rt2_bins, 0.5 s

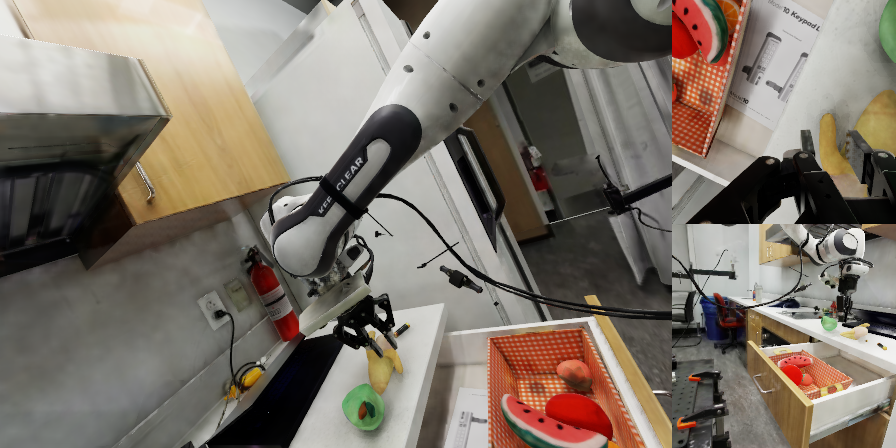R 702 64 78, -14 -17 -97, 86 46 -21, 27. Camera 361 455 378, 63 -77 -8, -72 -54 -44

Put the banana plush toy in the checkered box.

0 126 125 109 129 129 129 173
